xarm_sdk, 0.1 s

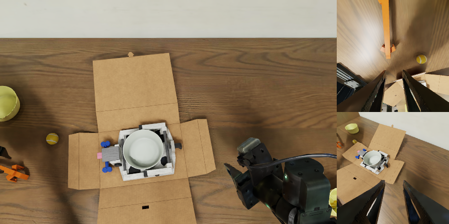R 267 -149 214, 62 44 -65, 58 -82 0, 38. L 279 439 117, -1 -15 -99, 95 -31 3, 34. Camera 151 3 818, 37 0 -93, 1 -100 0
right.set_servo_cartesian([266.9, -148.5, 214.5, -179.7, -49.6, 35.0])
right.set_gripper_position(346)
left.set_servo_cartesian([279.0, 438.7, 117.5, 178.0, 8.5, 71.6])
left.set_gripper_position(312)

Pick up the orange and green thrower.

right.set_servo_cartesian([267.0, -148.5, 214.4, -179.9, -49.6, 35.2])
right.set_gripper_position(347)
left.set_servo_cartesian([280.0, 464.3, 114.0, 178.2, 8.3, 71.2])
left.set_gripper_position(307)
